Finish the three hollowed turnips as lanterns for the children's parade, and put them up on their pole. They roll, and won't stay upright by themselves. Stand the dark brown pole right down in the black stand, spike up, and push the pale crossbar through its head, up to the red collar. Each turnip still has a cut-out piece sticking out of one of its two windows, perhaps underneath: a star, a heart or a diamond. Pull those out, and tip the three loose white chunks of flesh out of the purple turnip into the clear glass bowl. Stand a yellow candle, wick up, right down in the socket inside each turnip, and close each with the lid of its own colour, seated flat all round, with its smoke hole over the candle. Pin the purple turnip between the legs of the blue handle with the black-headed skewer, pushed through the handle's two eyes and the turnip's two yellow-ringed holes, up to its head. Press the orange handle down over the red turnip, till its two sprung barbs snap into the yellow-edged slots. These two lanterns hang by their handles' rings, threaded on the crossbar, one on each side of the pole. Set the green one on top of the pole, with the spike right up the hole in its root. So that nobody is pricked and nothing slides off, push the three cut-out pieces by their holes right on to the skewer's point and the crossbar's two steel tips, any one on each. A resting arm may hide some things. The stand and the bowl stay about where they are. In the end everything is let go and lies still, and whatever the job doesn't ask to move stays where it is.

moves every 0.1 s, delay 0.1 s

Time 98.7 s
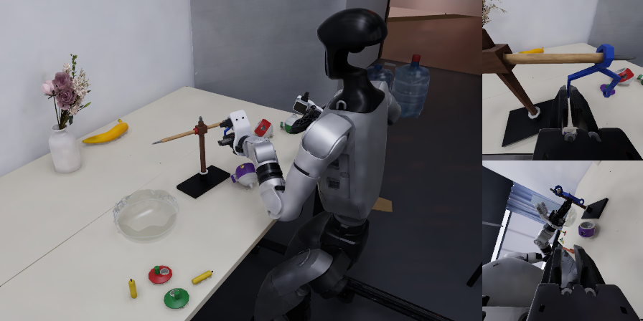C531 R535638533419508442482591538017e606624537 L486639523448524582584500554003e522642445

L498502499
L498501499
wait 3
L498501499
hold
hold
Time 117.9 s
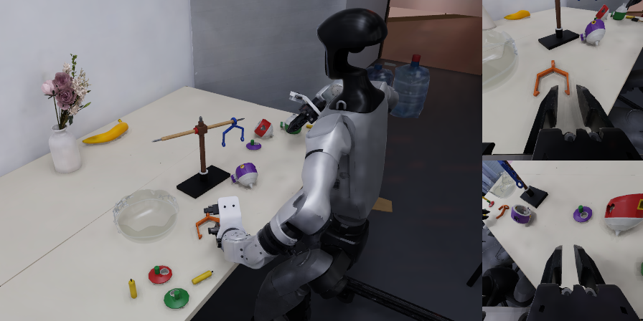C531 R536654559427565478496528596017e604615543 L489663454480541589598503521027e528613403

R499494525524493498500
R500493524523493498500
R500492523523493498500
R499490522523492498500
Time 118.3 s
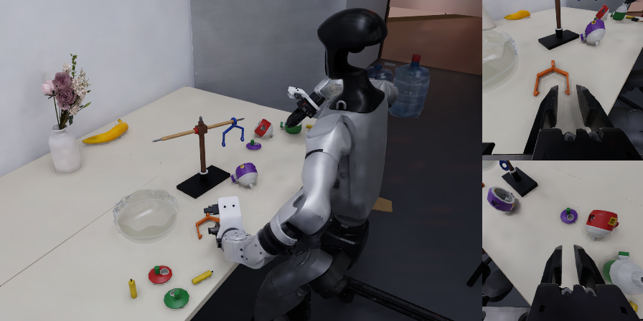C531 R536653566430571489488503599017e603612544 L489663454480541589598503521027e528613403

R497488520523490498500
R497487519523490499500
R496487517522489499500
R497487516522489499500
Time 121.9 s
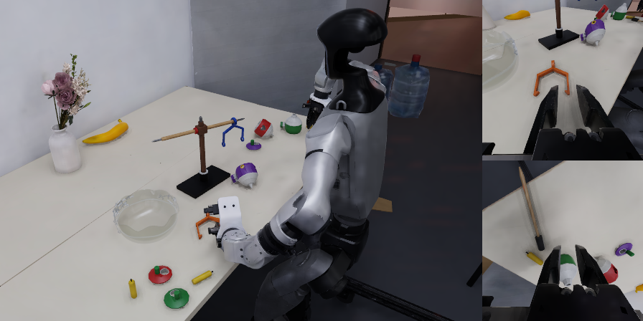C531 R560661577482598495420483443022e590603552 L489663454480541589598503521027e528613403

R524503508503500490500
R519505504501500492500
R516502506502500493500
R515500506502500494500
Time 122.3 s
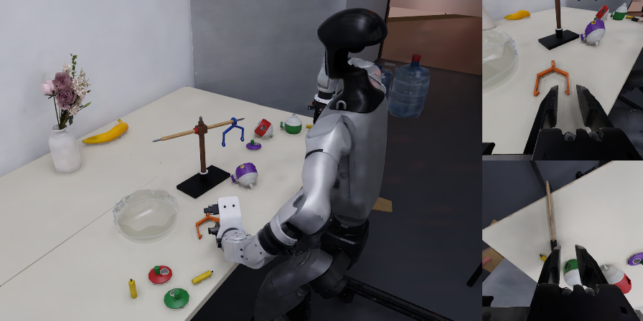C531 R566662579492600497419491441022e590601552 L489663454480541589598503521027e528613403

R514500506502501494500
R514500505502501495500
R513500505502501495500e500492500
R512501504501500496500e499492500
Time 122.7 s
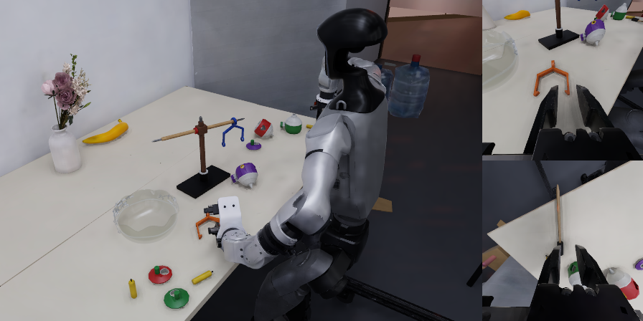C531 R570662580497600498419496441022e590600552 L489663454480541589598503521027e528613403

R507501503
R507503501
R506500503
R505499504
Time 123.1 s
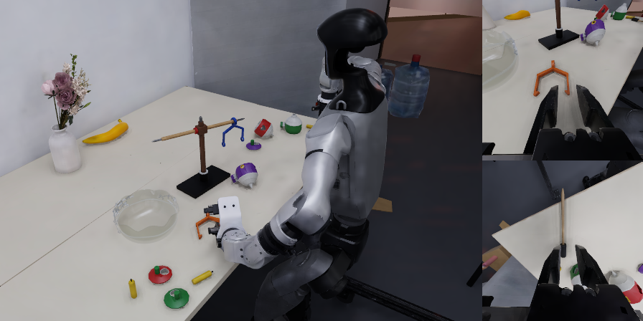C531 R571662580498600498420497440022e589599552 L489663454480541589598503521027e528613403

R505499504
R505499504
R504499504
R504499504
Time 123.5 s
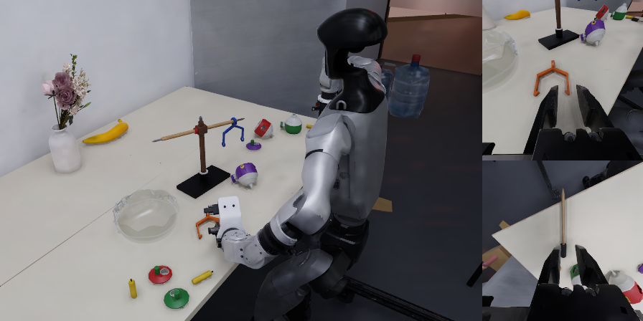C531 R571662580498600498420497440022e589599552 L489663454480541589598503521027e528613403

R505499503
R505500503
R504500503
R504499503
R504499503
R504499503
R504499503
R504499503
R504500503
R504499503
R504499503
R504500503
R504500503
R504499503
R504499503
R504499503
R504499503
R504508505
R504515506502501498500
R505514508503501497500
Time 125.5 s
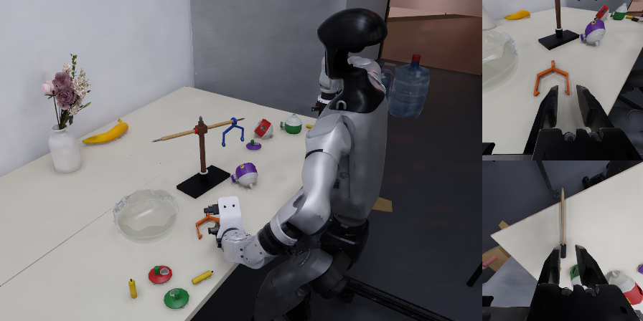C531 R571664580498600498420497440022e589599552 L489663454480541589598503521027e528613403

R505512506502501497500
R506511506501501498500
R505511506
R505508506502501498500
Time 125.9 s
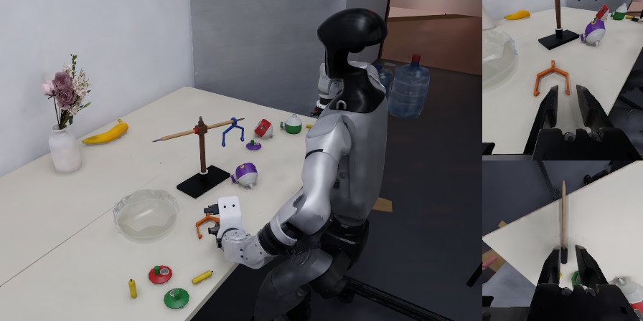C531 R571668581498600498420497441022e587602552 L489663454480541589598503521027e528613403

R505507505502501498500
R505507504
R505509503
R506509503501500497500
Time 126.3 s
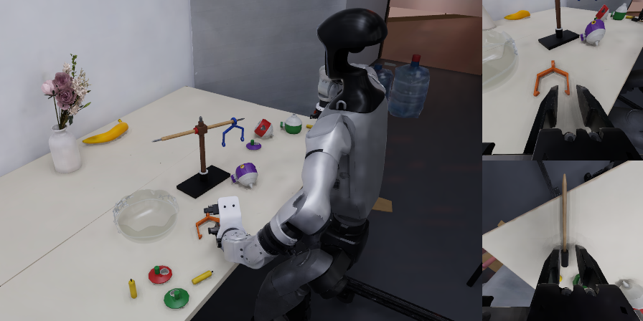C531 R570671581498600499419497441022e587603552 L489663454480541589598503521027e528613403

R506505503
R507502504502501497500
R505501503
R504501503
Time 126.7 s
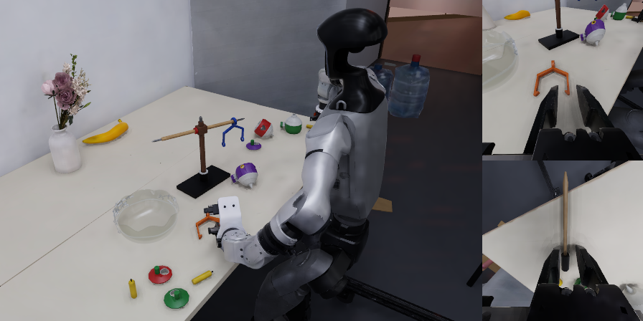C531 R571673581499600499419498441022e586605552 L489663454480541589598503521027e528613403

R505501502
R505501502
R504501502
R505501502
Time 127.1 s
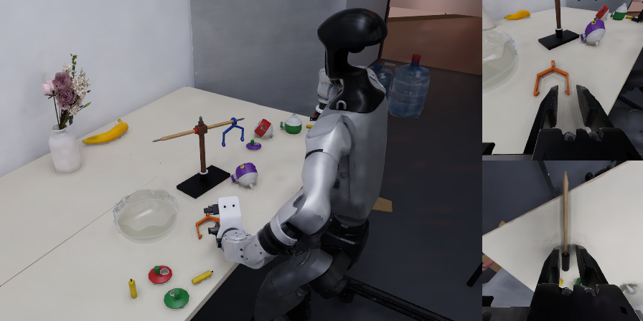C531 R571673581499600499419498441022e586605552 L489663454480541589598503521027e528613403

R505501502
R504501502
R505501502
R505501502
R505501502
R505501502
R505501502
R505501502
R505501502
R505501502
R505501502
R505501502
R505501502
R505501502
R505501502
R505501502
R505501502
R506501503
R506502503500500498500
R506502503
R506501503
R505501501
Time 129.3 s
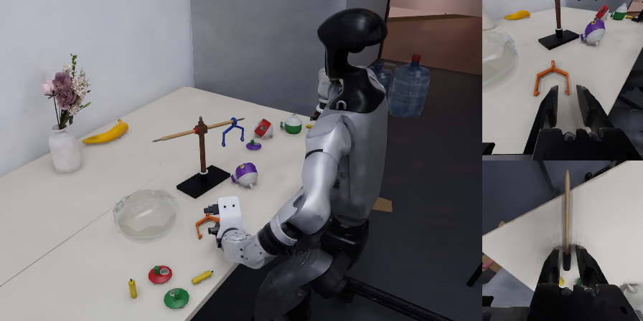C531 R571673582498600499419498441022e586605552 L489663454480541589598503521027e528613403

R505501501
R504501501
R504501501
R504501501
R504501501
R504501501
R504501501
R504501501501499498478
R504501501501500498478
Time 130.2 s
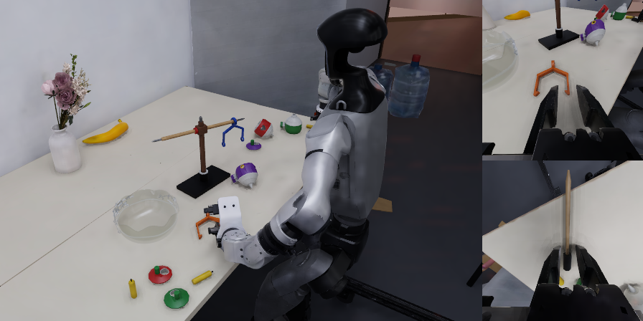C531 R571673582498600499419498441016e586605552 L489663454480541589598503521027e528613403

R504502500500500498491
R503502500
R503502499
R503502499
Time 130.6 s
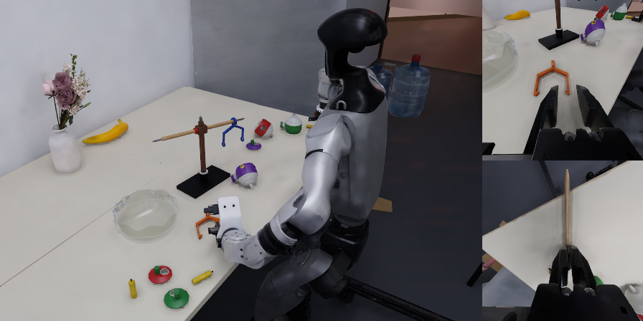C531 R571673582499600499419499441004e586604552 L489663454480541589598503521027e528613403

R503502499
R503502499
R503502499
R503502499
R503502499
R503502499
R503501499
R503501499
R502488498
R502475497500501499497
R498477494499509500497
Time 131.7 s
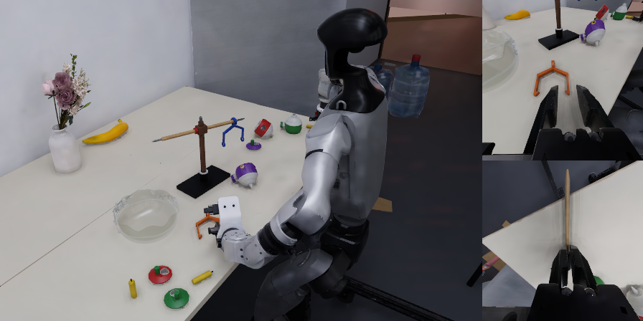C531 R573671582502600500419502441004e586604552 L489663454480541589598503521027e528613403

R493485493499516500497
R491494491498521500497
R491496491498523501497
R490497492499523501497
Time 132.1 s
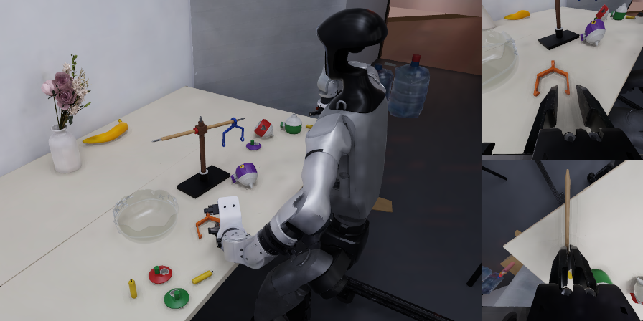C531 R574667580507600500410506456004e588603552 L489663454480541589598503521027e528613403

R488496494499524502497
R488495495499524502497
R490496496499524501497
R492497496498524500497
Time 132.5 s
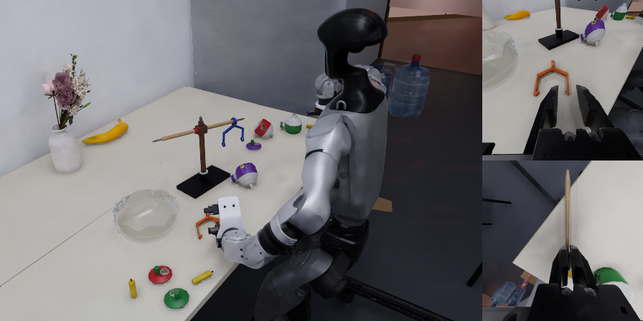C531 R572667577509600496402508483004e590604551 L489663454480541589598503521027e528613403

R492497496498524500497
R493496496498524500497e503494500
R493497496498524500497e503493500
R494497497498524500497
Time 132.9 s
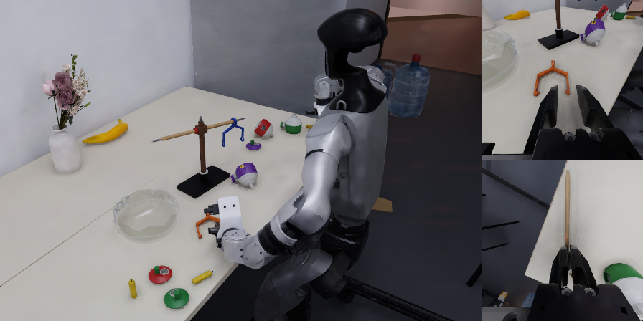C531 R571667575510599491401511510004e592604551 L489663454480541589598503521027e528613403

R494498496498524500497
R494497498498524500497
R494497498497524499497
R494497498497524499497
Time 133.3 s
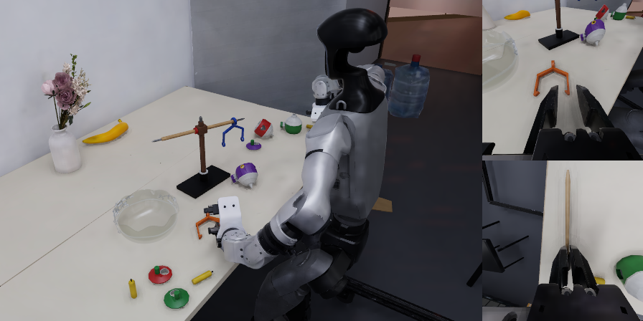C531 R571667574511598486408515537004e593603551 L489663454480541589598503521027e528613403

R492497497497524500497
R491497498497524500497
R492497498497524499497
R491496498497524499497
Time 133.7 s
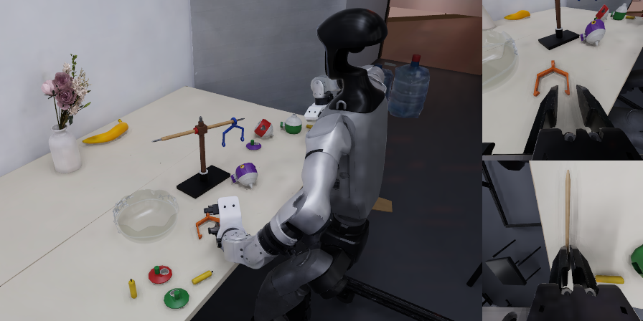C531 R570667572510597479423521560004e592604551 L489663454480541589598503521027e528613403

R491496499498524499497
R490496498498524500497
R490495499498524500497
R489495499498523499497
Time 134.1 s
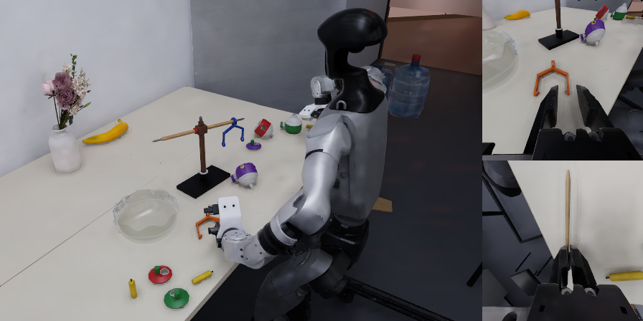C531 R569667571508596473443527578004e591604551 L489663454480541589598503521027e528613403

R489495499498523499497
R490495498498524499497e493494502
R491494498498524498497e493493502
R492495498498524497497
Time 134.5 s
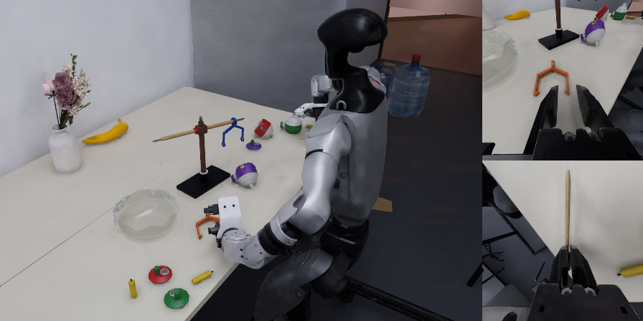C531 R566666570503595469467530589004e589604551 L489663454480541589598503521027e528613403

R495497497498524496497
R492497497499524497497
R491496498500523497497
R491501499500515499497
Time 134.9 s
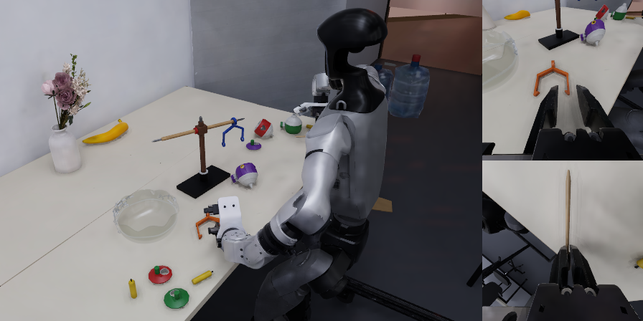C531 R565666569501594466496534594004e588604552 L489663454480541589598503521027e528613403

R492504501501508501497
R494506502501504502497
R496506503501503502497
R495506503
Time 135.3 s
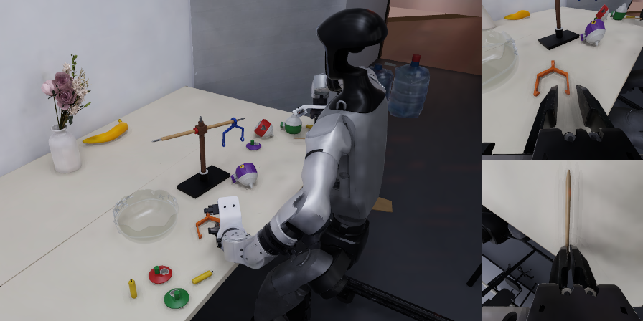C531 R564668568499594466506534594004e586605552 L489663454480541589598503521027e528613403

R495506504
R495506504502501502497
R497503504e497498501
R497500503e498496501
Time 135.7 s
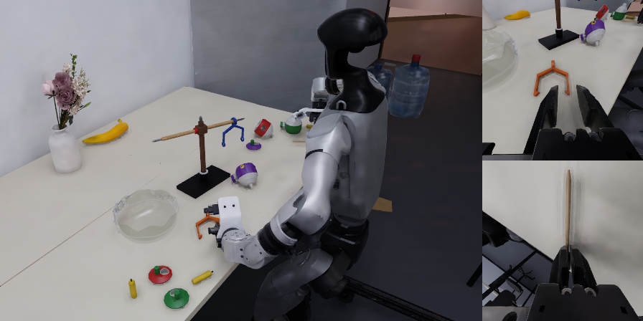C531 R563671568498594466507534594004e585607552 L489663454480541589598503521027e528613403

R497498502
R498498503
R497497504
R496496504
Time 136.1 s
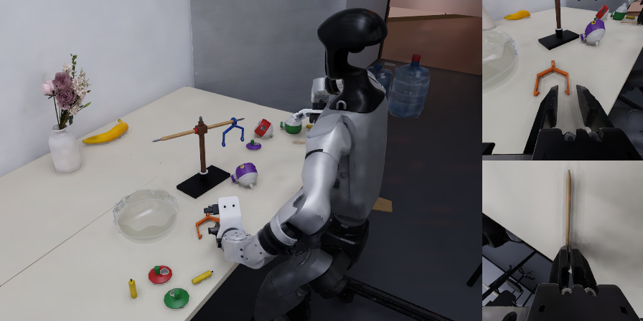C531 R564671568499594465507535594004e585606552 L489663454480541589598503521027e528613403

R496496504
R496496504
R497497504
R497497504
R497498503
R497498503
